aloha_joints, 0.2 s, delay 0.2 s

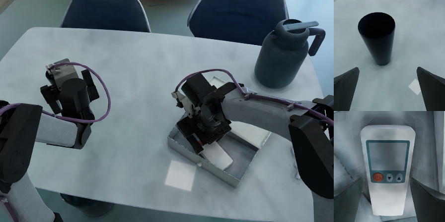R joints 40 118 82 -41 0 0, 308 -53 27, 18 16 -97, 64 -77 0, 71. L joints -6 103 36 53 -38 -8, 432 370 101, 82 54 -19, 55 -83 -2, 87. Camera -75 15 766, 55 6 -83, 7 -100 -3
[-0.100, 1.796, 0.621, 0.924, -0.667, -0.144, 1.00, 0.693, 2.056, 1.435, -0.709, -0.004, -0.005, 0.82]

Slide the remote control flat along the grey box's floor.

[-0.100, 1.796, 0.621, 0.924, -0.667, -0.144, 1.00, 0.694, 2.055, 1.435, -0.712, -0.003, -0.012, 0.18]
